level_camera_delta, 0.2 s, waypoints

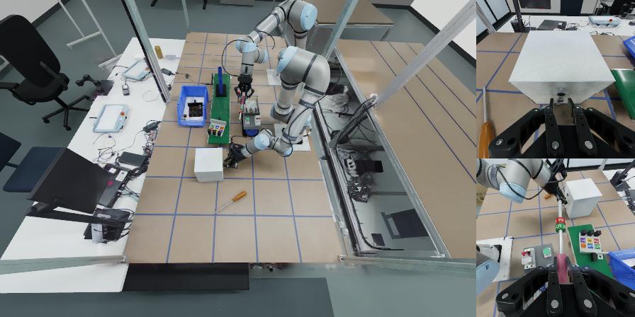R 66 767 858, -7 87 -50, -99 0 14, 21. L -35 932 483, -64 77 -5, -7 0 100, 35. Camera 1032, 4 87 49, 100 -5 0

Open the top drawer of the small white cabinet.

R500500500500500500480 L509462500500500500501
